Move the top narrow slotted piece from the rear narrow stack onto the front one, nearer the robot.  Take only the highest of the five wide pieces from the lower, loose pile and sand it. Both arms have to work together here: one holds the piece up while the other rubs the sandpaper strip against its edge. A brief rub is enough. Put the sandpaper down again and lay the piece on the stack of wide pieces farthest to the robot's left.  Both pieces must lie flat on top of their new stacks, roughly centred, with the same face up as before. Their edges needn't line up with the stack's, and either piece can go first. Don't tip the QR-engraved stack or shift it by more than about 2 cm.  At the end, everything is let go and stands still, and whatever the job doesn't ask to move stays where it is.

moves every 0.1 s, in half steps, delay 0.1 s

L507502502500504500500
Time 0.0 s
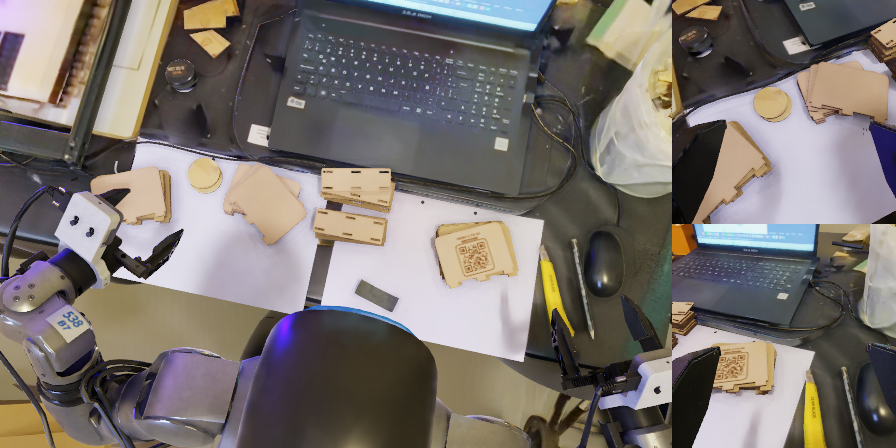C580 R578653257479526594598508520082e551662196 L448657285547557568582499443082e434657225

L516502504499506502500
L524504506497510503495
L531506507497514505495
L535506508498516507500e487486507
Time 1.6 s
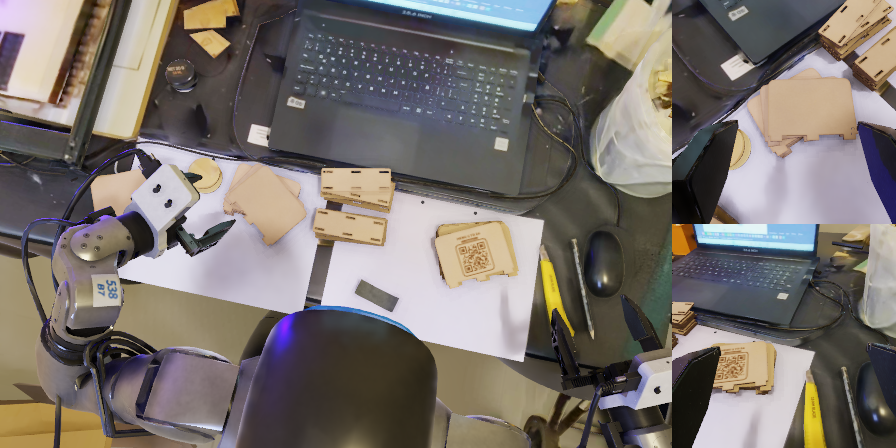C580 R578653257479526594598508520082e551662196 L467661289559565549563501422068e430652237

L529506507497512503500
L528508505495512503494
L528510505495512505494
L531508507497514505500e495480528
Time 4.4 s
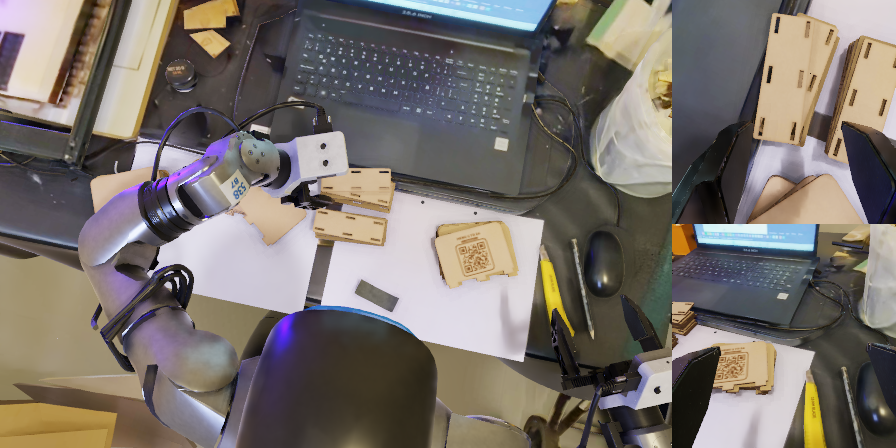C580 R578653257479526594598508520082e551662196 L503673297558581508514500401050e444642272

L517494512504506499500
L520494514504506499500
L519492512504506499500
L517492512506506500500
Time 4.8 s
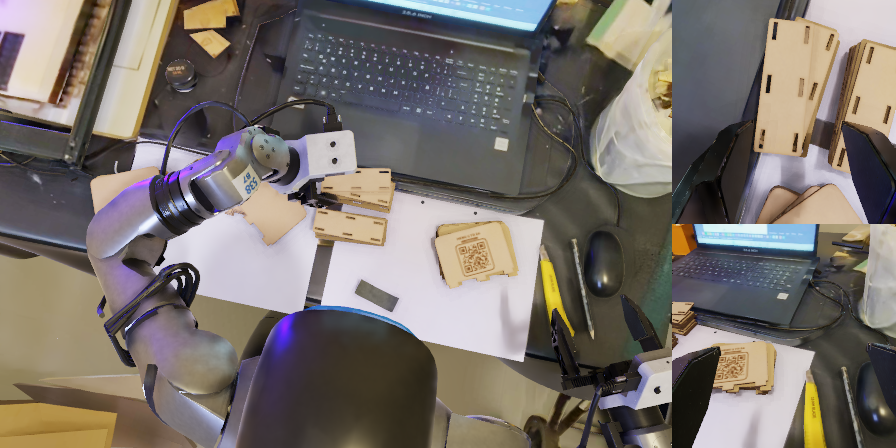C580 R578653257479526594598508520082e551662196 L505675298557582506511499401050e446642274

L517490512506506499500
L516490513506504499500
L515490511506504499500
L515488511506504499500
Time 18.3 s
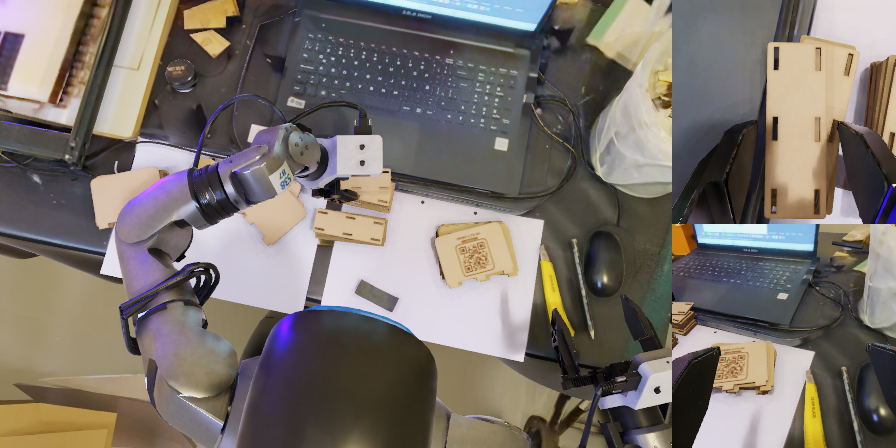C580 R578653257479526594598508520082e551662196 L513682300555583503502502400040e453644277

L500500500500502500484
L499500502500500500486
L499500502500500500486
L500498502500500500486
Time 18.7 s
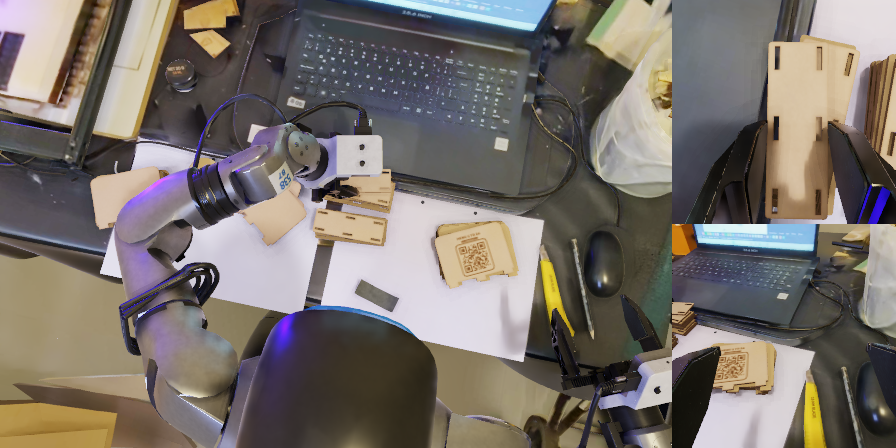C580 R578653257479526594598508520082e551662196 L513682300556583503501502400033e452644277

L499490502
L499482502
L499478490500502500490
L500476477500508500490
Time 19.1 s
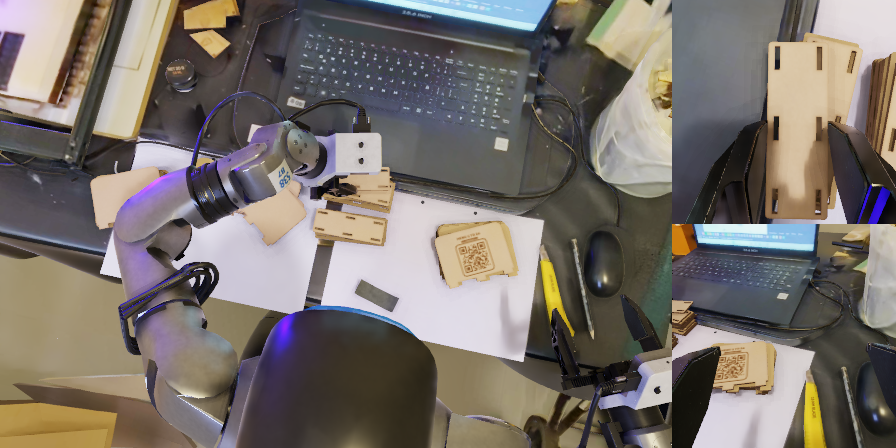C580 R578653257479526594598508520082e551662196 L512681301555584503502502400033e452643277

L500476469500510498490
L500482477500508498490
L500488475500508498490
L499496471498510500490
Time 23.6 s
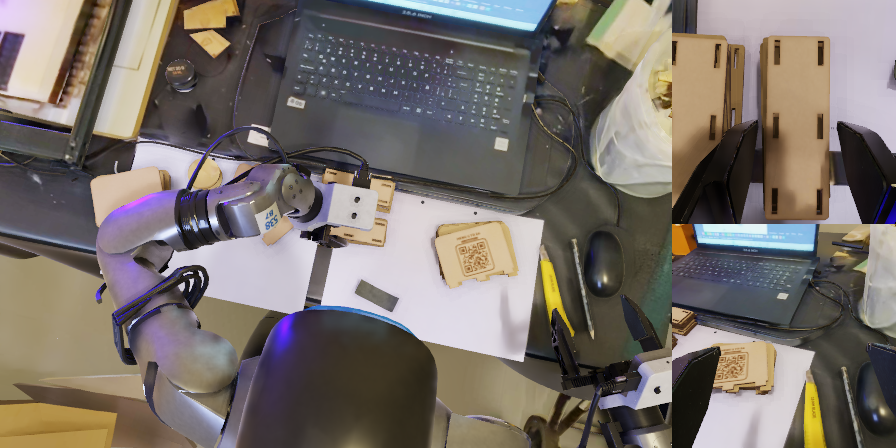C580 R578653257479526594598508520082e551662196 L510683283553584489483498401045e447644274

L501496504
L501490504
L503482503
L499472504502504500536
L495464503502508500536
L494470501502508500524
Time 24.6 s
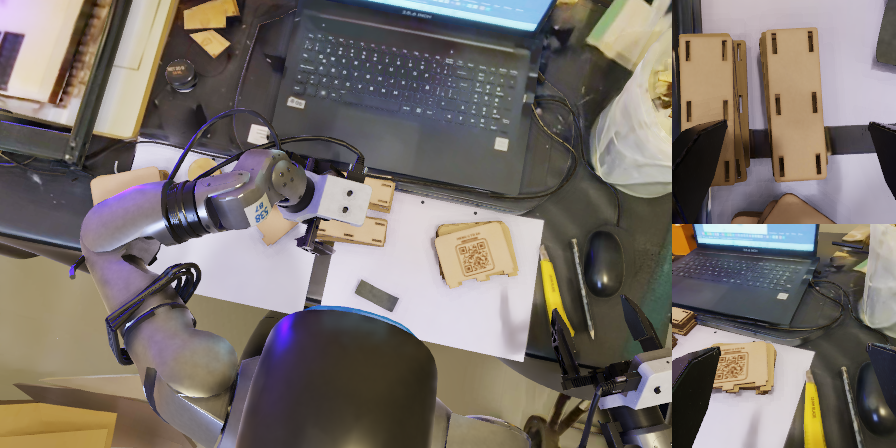C580 R578653257479526594598508520082e551662196 L506678284550585485474499403081e445639274

L475498508504528501500
L470498512507530502500
L482496509506522500500
L480498509504522501500
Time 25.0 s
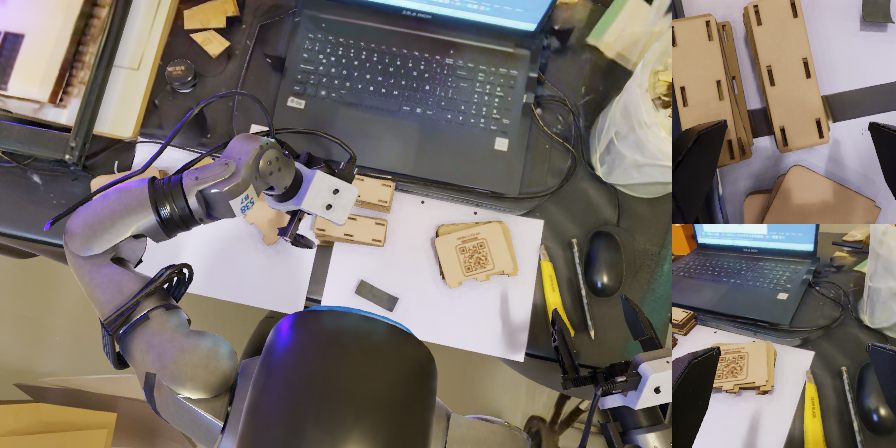C580 R578653257479526594598508520082e551662196 L502678285547586480461499408081e443636273

L476498510504524501500
L468498514505528503500
L480498511504520501500
L480498509504522501500
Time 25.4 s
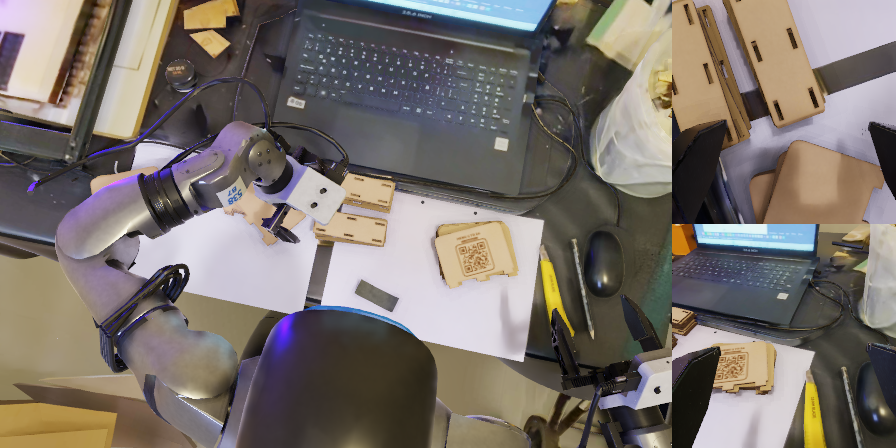C580 R578653257479526594598508520082e551662196 L497678286542587475448500415081e441635273

L474498511505524503500
L468498512505528503500
L478496512504520501500
L480498509504516501500
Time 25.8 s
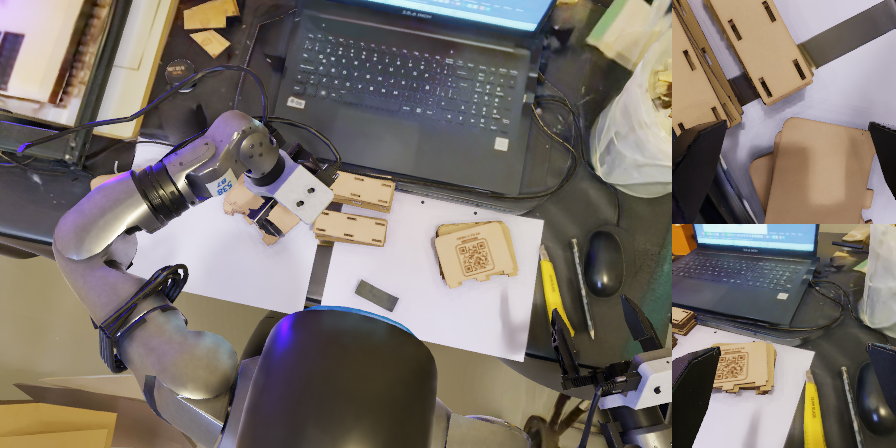C580 R578653257479526594598508520082e551662196 L493679287537588471437500423081e441635272

L478500510504516501500
L476500510504516501500
L478500510502514500500
L479500507502512500500e498484500
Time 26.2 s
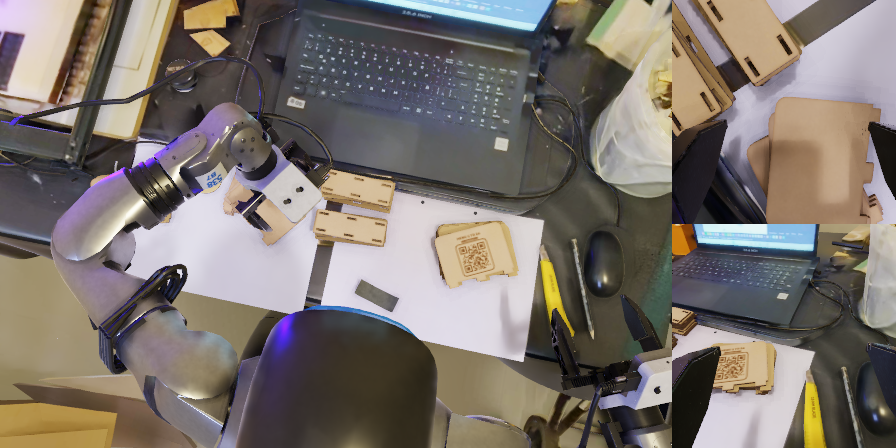C580 R578653257479526594598508520082e551662196 L490679288533589469431501428081e441635272

L483502506502508500500e498482500
L484504504
L490506502
L489502505
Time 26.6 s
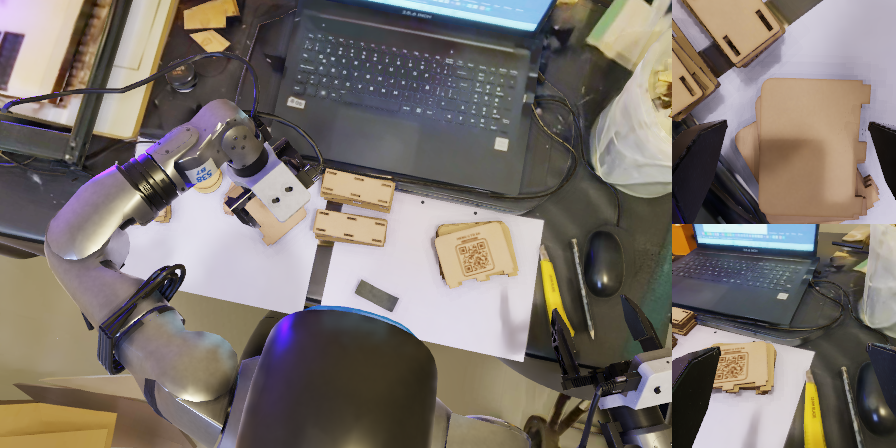C580 R578653257479526594598508520082e551662196 L485680289530590468426501432081e440633272

L491500504500502498500
L491500504
L493500504
L493500504e500486502
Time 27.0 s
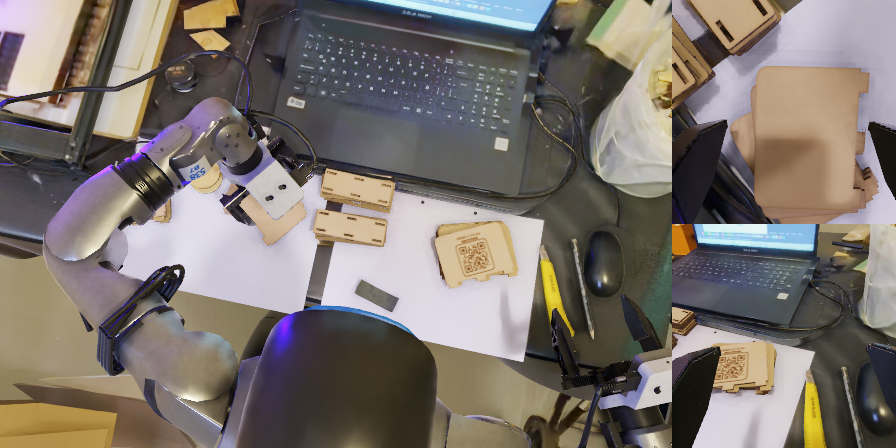C580 R578653257479526594598508520082e551662196 L484681290530590468426501433081e440632272

L493500504e500484502
L495500503
L496502499
L497498503501502498500
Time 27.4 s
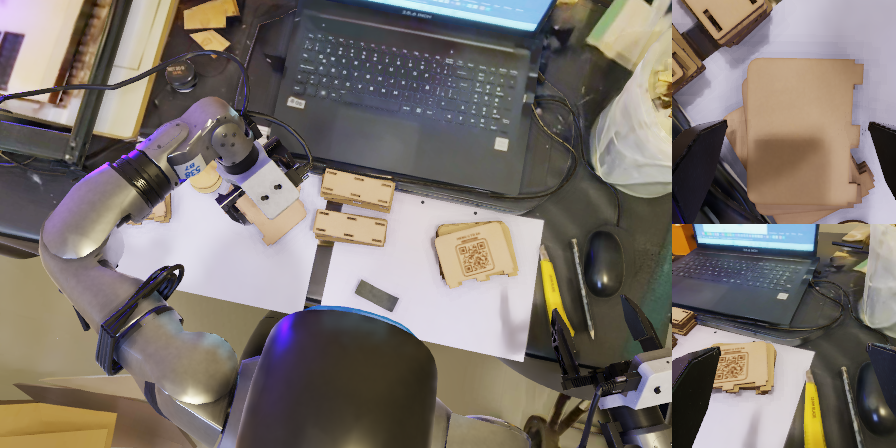C580 R578653257479526594598508520082e551662196 L482682290529590468426500433081e440631272

L497498503
L495500505
L493500506
L493500506
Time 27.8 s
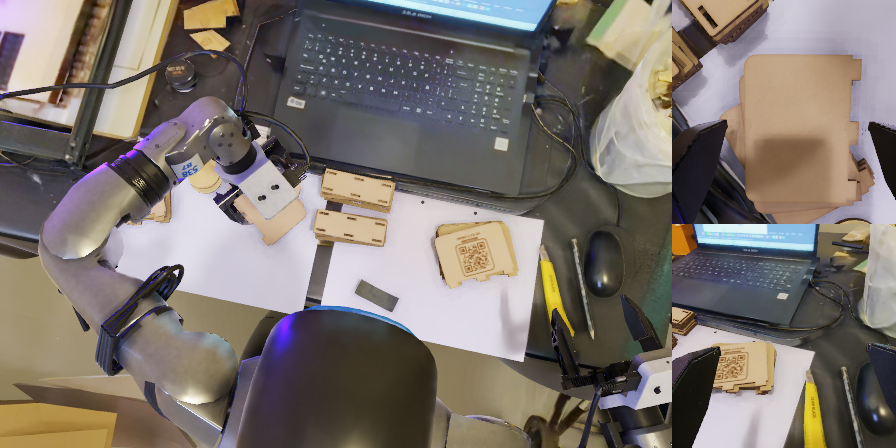C580 R578653257479526594598508520082e551662196 L481682291529590468425501434081e440631272

L493500504
L493500504
L495500503e500488502
L497498503e500488502
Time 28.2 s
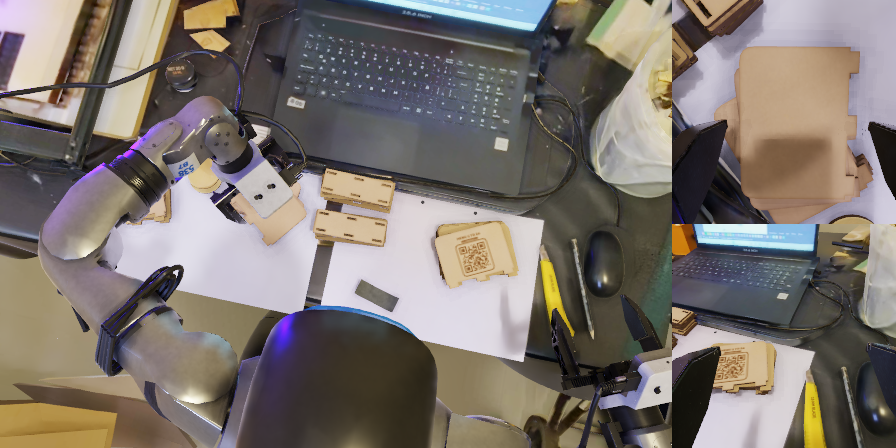C580 R578653257479526594598508520082e551662196 L480683291529590468425501434081e439631272

hold
hold
L503496503
L503496503
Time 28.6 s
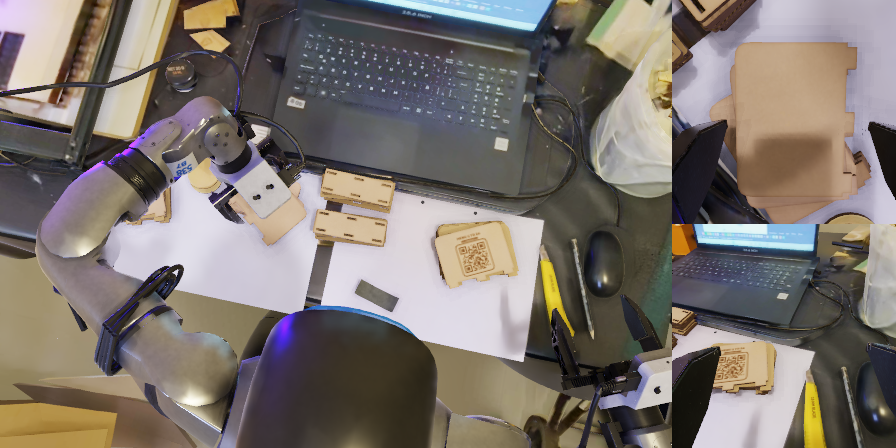C580 R578653257479526594598508520082e551662196 L480683291529590468425500434081e440630272

L503496503
L502496501
L502496501
L502496501
L502496501
L502496501
L502496501
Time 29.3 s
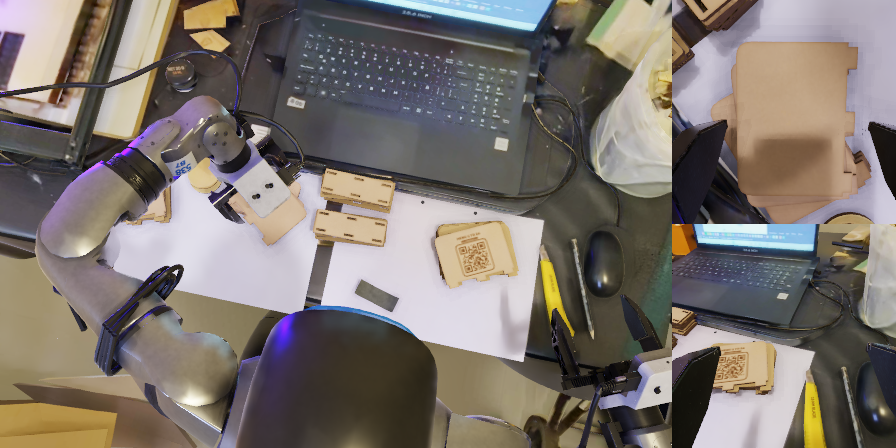C580 R578653257479526594598508520082e551662196 L480683291529590468425501434081e439630272

L502498501
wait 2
L500502502
L500504500
L500508500
L500510498
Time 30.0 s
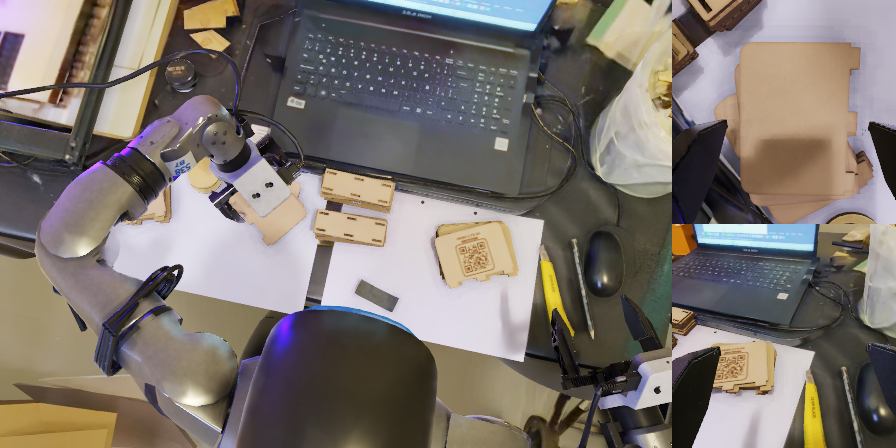C580 R578653257479526594598508520082e551662196 L480683291530590468425502434081e439630272

L498512499
L498512499
L500512498
L500512498
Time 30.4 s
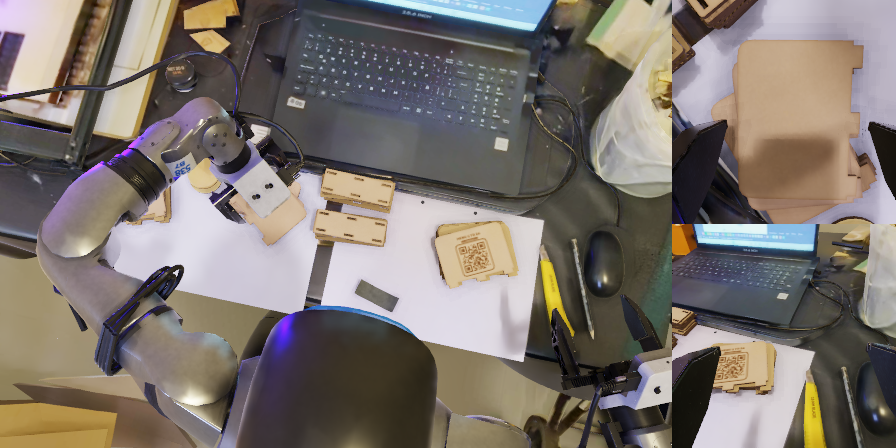C580 R578653257479526594598508520082e551662196 L480684291531590468425502434081e440630272

L500510500
L498510500
L500512498
L500512498
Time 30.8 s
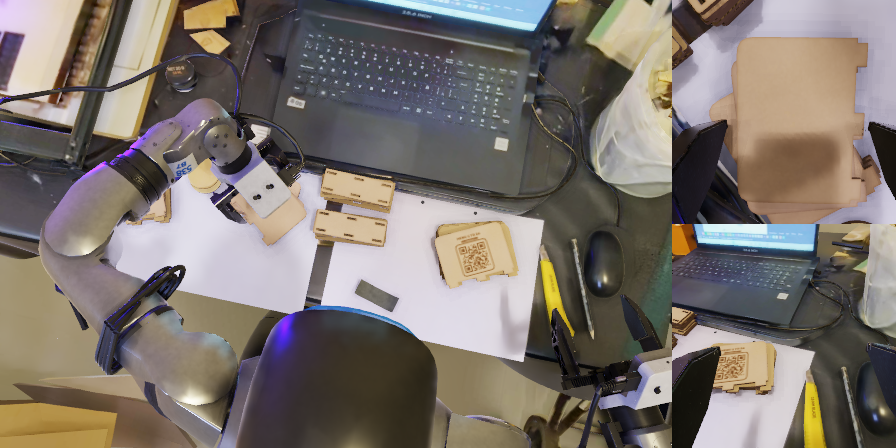C580 R578653257479526594598508520082e551662196 L480685291531590468425502434081e440631272

L500510498
L500506498
L498504499
L500504498
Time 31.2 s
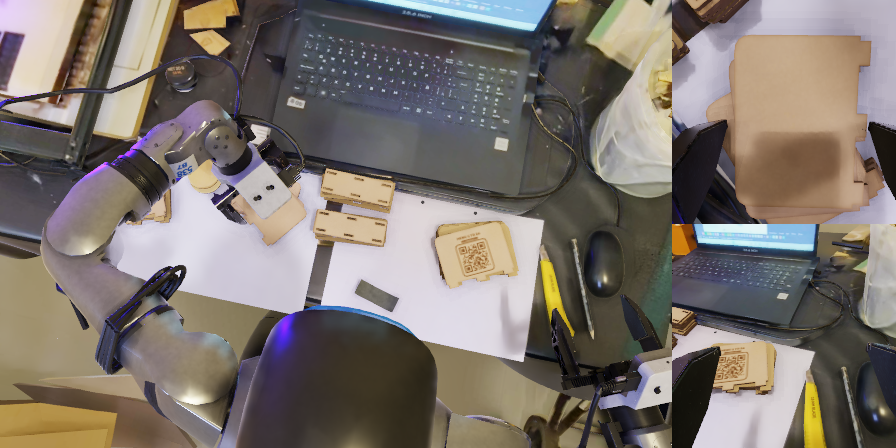C580 R578653257479526594598508520082e551662196 L480686291531590468425502434081e440631272

L500504498
L500504498
L500504498
L500504498
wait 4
L500500500500500498475
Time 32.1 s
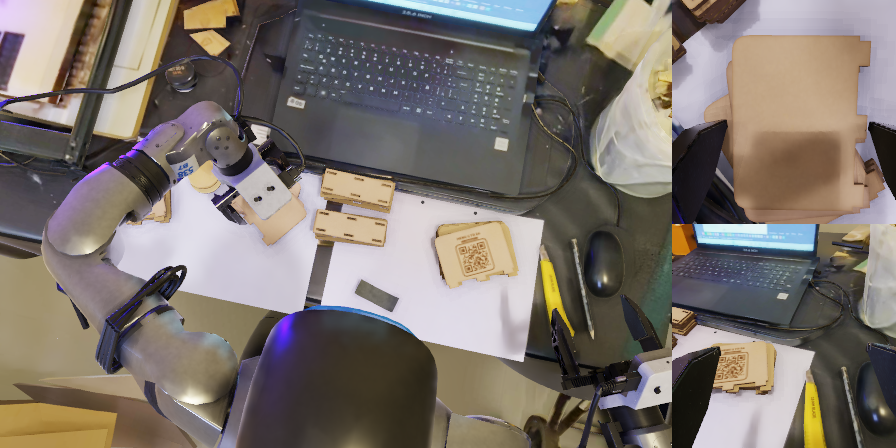C580 R578653257479526594598508520082e551662196 L480686291530590468425502434081e440632272

L498500500500500498475
L500500500500500498485
L500498500500500498486
L502498500500500500486
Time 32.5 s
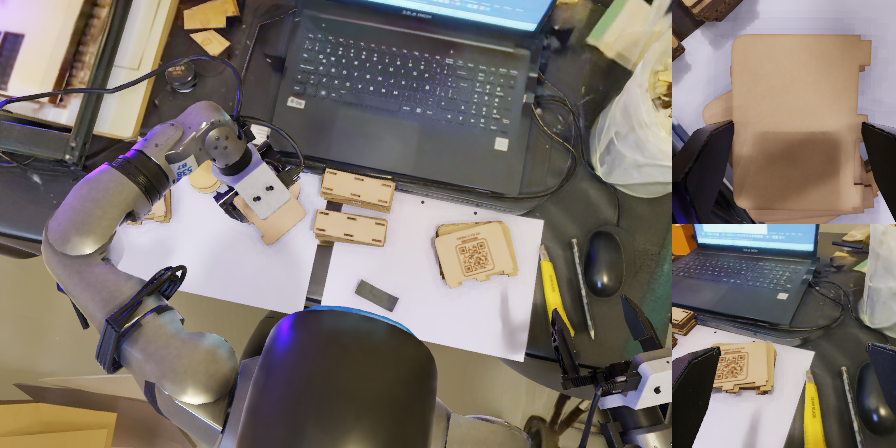C580 R578653257479526594598508520082e551662196 L480687291530590468425502434071e440632272

L502498500500500500486
L502494500
L502486500
L502478500
L502468500
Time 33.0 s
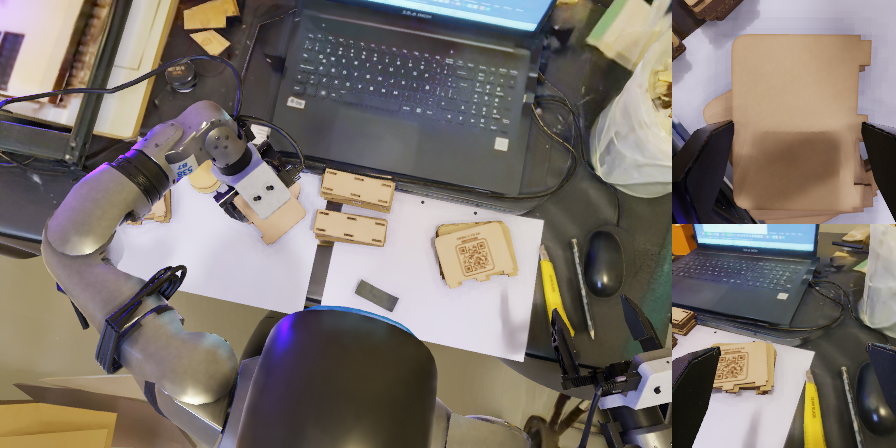C580 R578653257479526594598508520082e551662196 L480686291530590468425501434071e440631272

L504470499
L504472501
L504482501
L502488501
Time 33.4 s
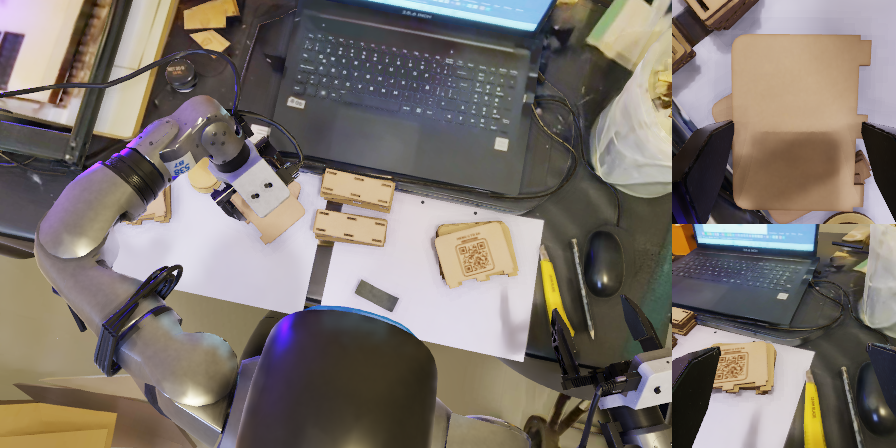C580 R578653257479526594598508520082e551662196 L480683291530590468425501434071e439630272

L502492501
L502494501
L504494501
L504494501
L504494501
L504494501
L502494501
L502494501
L502494501
L502494501
L502494500
R493502504498498499500 L504484499
R487506507495494497500 L504476499
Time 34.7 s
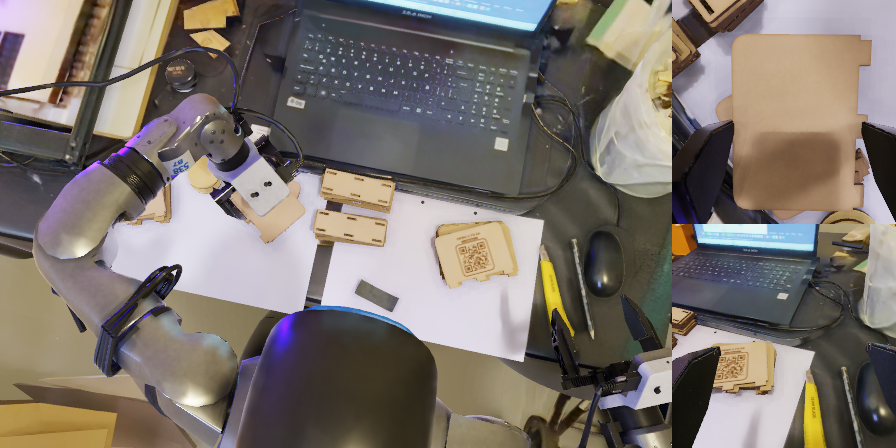C580 R577653257479526594598508520082e551662196 L480681291530590468425502434071e439629272

R479508514493490496492 L506468499500498498490
R475512517490488494492e509484479 L506466499
R471514518488488493495e511480477 L505464497499496496490
R469510518490486494500 L505468497499496496490
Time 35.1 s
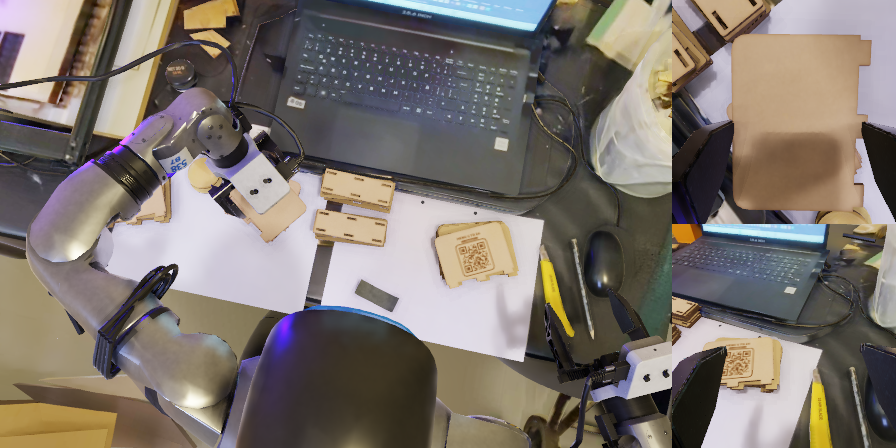C580 R575655259475531592597507524075e552661196 L480676291531590468426502433071e438627271

R468506520492486494490 L505476495497492495490
R471510518490488494491 L507482496497492495490
R469512518488488495495 L505484495494490493490
R471514518488488495500 L505484497496490493490
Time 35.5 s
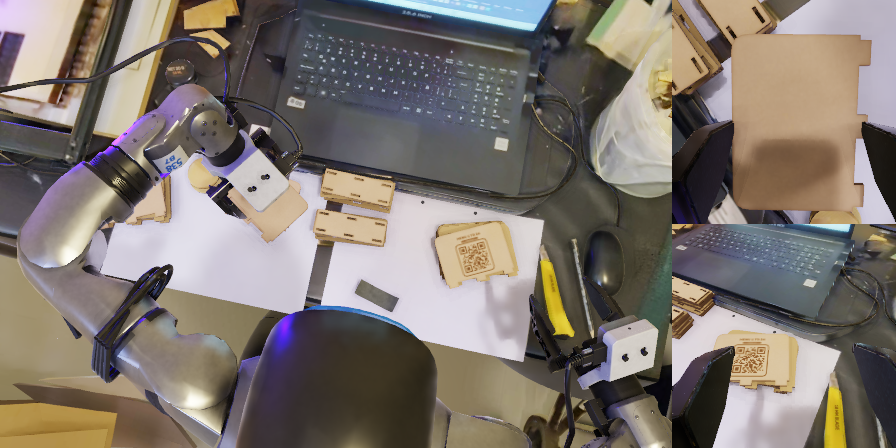C580 R570656262469536588595505531066e554659194 L481673291534589468428503430071e438626270

R471514518488488493500e520488499 L505484497496488493490e494484493
R481510513493490496500e516488496 L505490497497492497490e497484497
R479508514493490496490 L504496493495490495490
R475508515493490498490 L501502489493488496490
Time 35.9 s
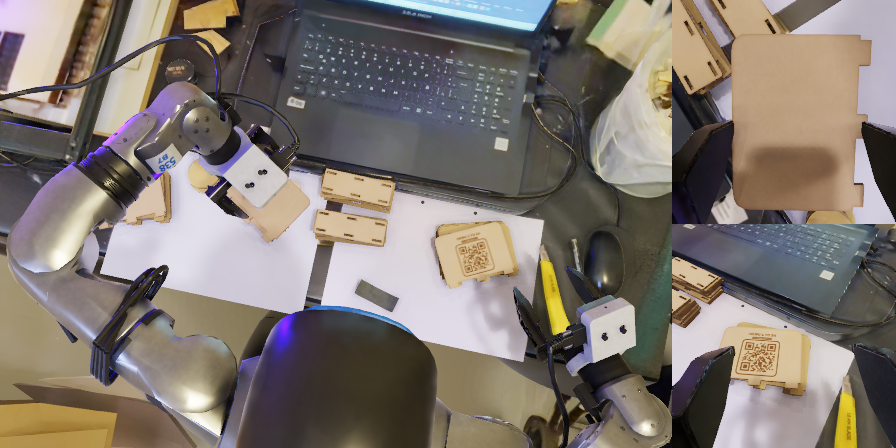C580 R565659265465544583593503538064e558657194 L482670290539587469433504426071e437623269

R471512518490488494495 L502496493492486494490
R471512518488488495500 L504496493492486494490
R473514517488488493500 L504496493492486492490
R480510511491492496500 L502498493494490493490
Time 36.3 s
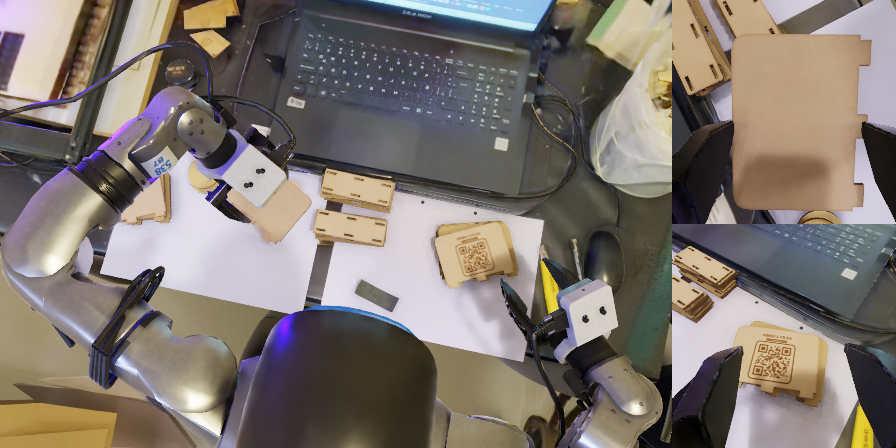C580 R560660267460549577590503544057e561656196 L482669290544584469439503421071e436623268

R480512511493492496491 L503498495497490495490
R479510514492492494491e524488513 L505498495497488495490
R475512517490488492494e532484521 L502496493494486493490
R471512518488486495500 L504496493492486492490
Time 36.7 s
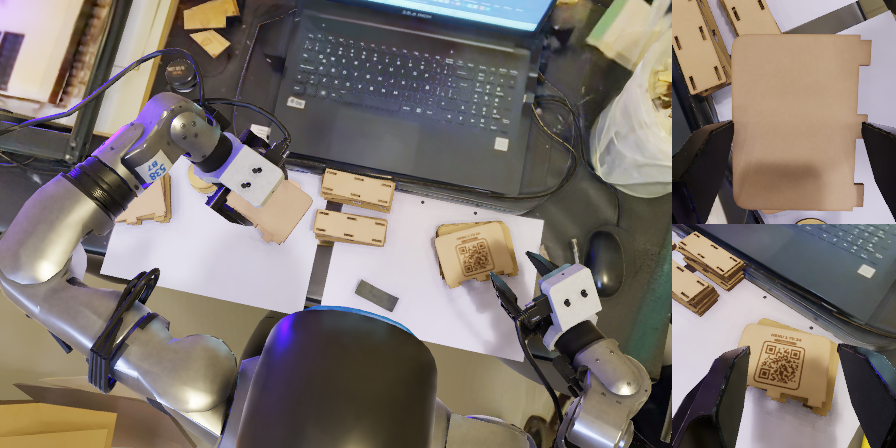C580 R557662269458555572587502549049e565655199 L483668289549582470444504417071e434622266

R469512518489488497500 L505494495494486491490
R478510512491492496500 L505496495495490495490
R479512507491492496493 L503496495495490495490
R477514506490490494493 L503496495494488493490
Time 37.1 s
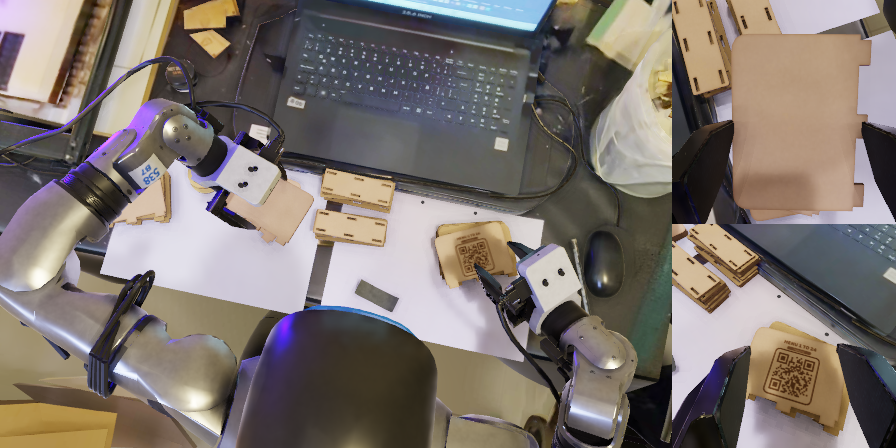C580 R552664272455560566584503555047e569653204 L483667288554579471450503413071e433622264

R471514507490488492500 L503496495494486491490
R468516506490486492500 L505494495494484491490
R470516505490488492500e521484528 L507494494494486491490
R471518501490488492500e519482520 L504496493494486493490
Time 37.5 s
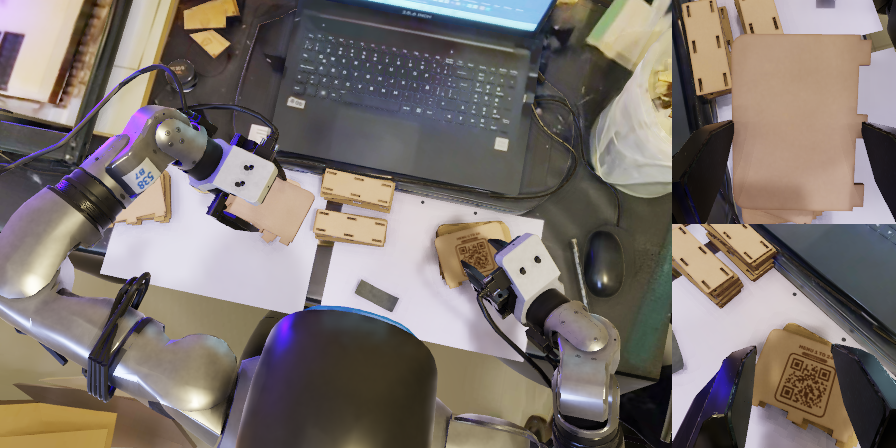C580 R548666273453565560580503560042e572653208 L483666288559576473456502410071e432621263

R470518495490486494500 L504496493494488493490
R469518493493488496500 L502496493494488493490
R471516493494488493500 L503496495494488493490
R469514493494488491500 L503498495495488495490
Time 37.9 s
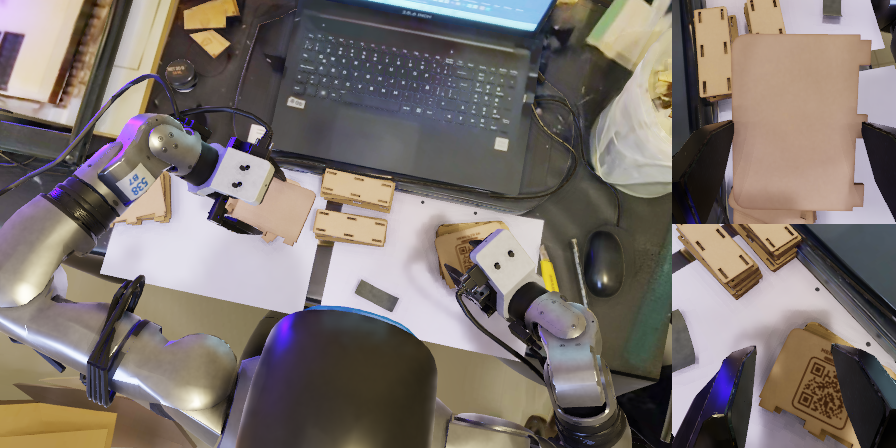C580 R542670272451571551574503567042e574650212 L484665287564573476464501407071e431620261

R478512493494490493500e513486519 L503500495495490495490
R479514491494490493495e514482513 L501502496495494497490
R474514488495488495495 L499502496495496497490
R470514489495488495500 L499500496498496499490
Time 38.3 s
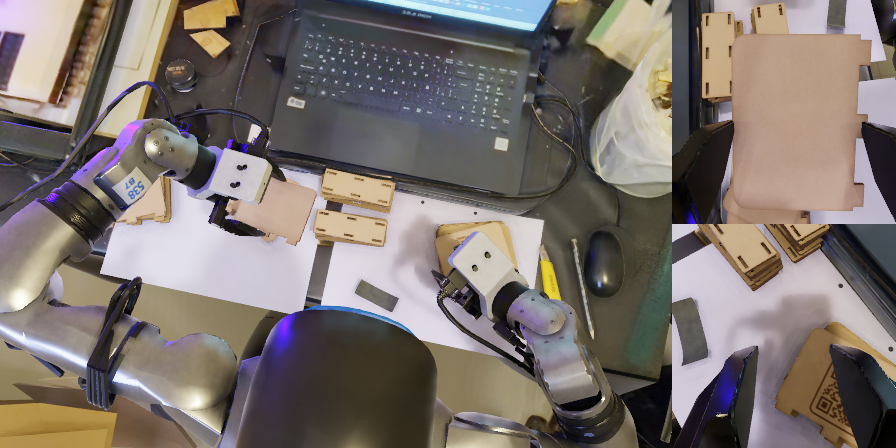C580 R538672270452575545570502571039e576649215 L485665286567571478469500405071e431620260

R472514488494488493500 L499500496498494499490
R469514485496486491500 L501500496498496499490
R467514482496484491500 L501502496496496499490
R466514480496484493500 L500504498
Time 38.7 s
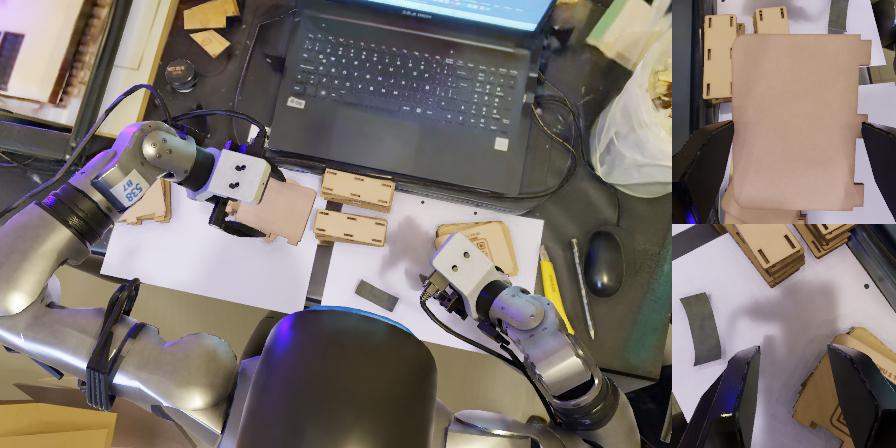C580 R535675269452578540567503574037e577648218 L485664286568570479471500404071e430620259

R464514480496484493500 L500504498
R467512482496484493500 L498504499
R467512482496484493500 L498504499
R470512481496484493500 L498504499
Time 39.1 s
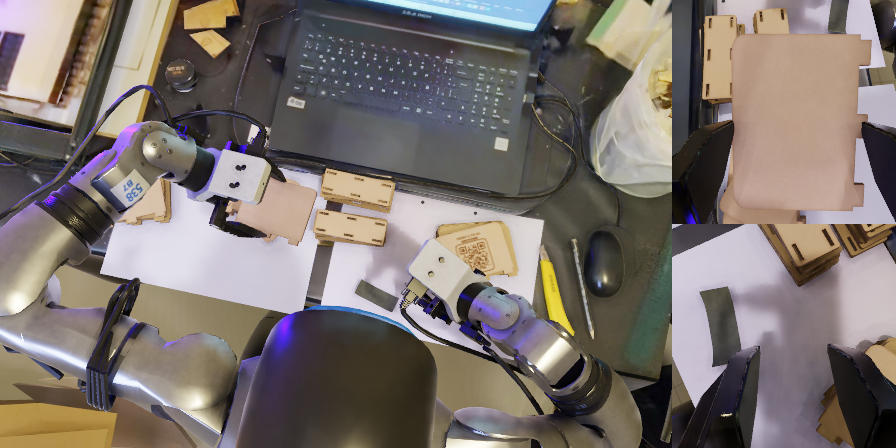C580 R529678266453582533561503580037e577648224 L485664286569570479471500404071e430620259

R475512484498486492500e497498530 L500504498
R478508485498486492500e502490526
R478508487497488497500
R479508491496492499500
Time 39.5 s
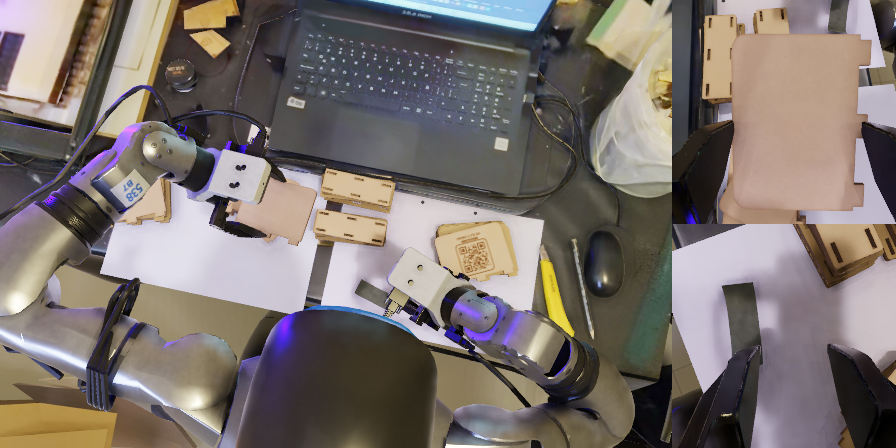C580 R525680263455585528554501584037e576649228 L485664286569570479471500404071e430620259

R484508496497494497500
R487506497497494497500e500490525
R491508496497496495500e507480521
R491508496497498497500
